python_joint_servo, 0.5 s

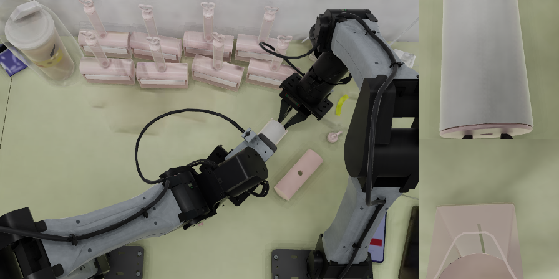R joints 1 122 87 -81 -23 38, 295 -158 56, -40 39 -83, -68 -74 -1, 14. L joints -62 85 43 -13 -12 -14, 201 -70 69, 45 -40 -79, -69 -73 -2, 13. Camera 46 -4 812, 26 1 -96, 2 -100 0
right.servo_j([0.018, 2.130, 1.523, -1.411, -0.404, 0.667])
right.gripper.move(0.014)
left.servo_j([-1.079, 1.483, 0.756, -0.219, -0.205, -0.248])
left.gripper.move(0.013)

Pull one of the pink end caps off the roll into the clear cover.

right.servo_j([0.098, 2.045, 1.368, -1.353, -0.451, 0.744])
right.gripper.move(0.013)
left.servo_j([-1.136, 1.325, 0.631, -0.198, -0.250, -0.291])
